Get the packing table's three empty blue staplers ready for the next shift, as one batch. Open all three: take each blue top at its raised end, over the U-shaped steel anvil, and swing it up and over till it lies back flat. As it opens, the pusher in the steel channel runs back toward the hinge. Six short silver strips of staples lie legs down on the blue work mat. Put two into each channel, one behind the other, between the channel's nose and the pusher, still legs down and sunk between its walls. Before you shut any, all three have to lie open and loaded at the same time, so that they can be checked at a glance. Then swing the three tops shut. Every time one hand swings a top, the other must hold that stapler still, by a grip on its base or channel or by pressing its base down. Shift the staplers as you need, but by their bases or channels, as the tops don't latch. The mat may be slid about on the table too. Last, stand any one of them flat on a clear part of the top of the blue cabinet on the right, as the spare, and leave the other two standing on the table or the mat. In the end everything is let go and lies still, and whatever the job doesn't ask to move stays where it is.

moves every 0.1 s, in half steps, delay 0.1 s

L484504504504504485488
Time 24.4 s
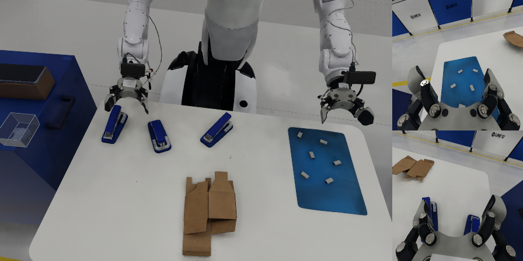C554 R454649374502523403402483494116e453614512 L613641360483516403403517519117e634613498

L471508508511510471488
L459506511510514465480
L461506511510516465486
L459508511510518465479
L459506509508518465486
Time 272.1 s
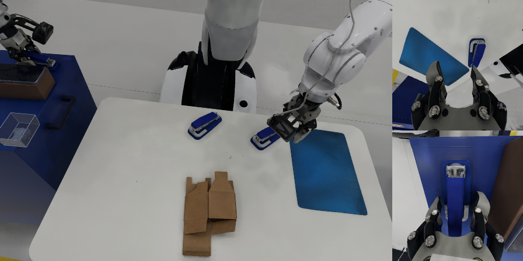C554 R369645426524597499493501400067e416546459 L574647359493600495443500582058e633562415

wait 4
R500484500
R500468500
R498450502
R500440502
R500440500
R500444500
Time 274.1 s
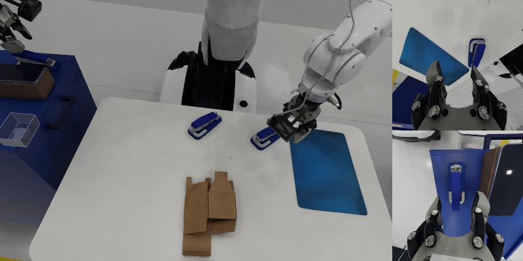C554 R369626426524597499493500400067e417534462 L574647359493600495443500582058e633562415

hold
hold
hold
hold
hold
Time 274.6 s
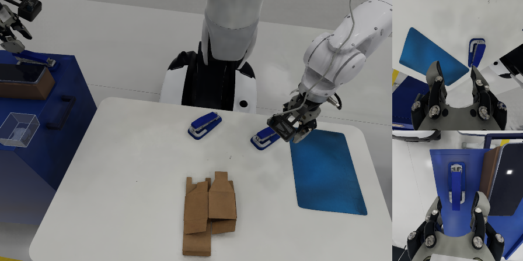C554 R369626426524597499493500400067e417534462 L574647359493600495443500582058e633562415

hold
hold
hold
hold
hold
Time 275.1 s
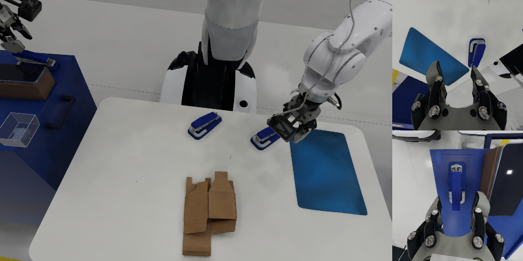C554 R369626426524597499493500400067e417534462 L574647359493600495443500582058e633562415

done
